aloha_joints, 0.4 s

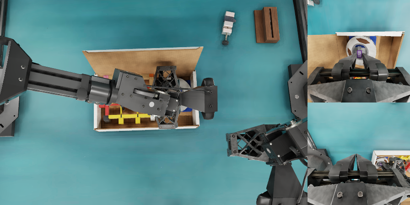R joints 27 -10 32 0 68 -62, -133 -215 142, 1 0 -100, -1 100 0, 0. L joints -7 33 -4 23 54 -18, 11 -44 34, 31 -20 -93, -95 -1 -31, 14. Camera -166 4 766, 21 0 -98, -2 -100 0
[-0.116, 0.570, -0.074, 0.410, 0.944, -0.315, 0.22, 0.479, -0.173, 0.551, -0.003, 1.195, -1.084, 0.00]

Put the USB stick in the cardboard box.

[-0.113, 0.581, -0.080, 0.411, 0.938, -0.317, 0.00, 0.479, -0.174, 0.551, -0.003, 1.195, -1.084, 0.00]
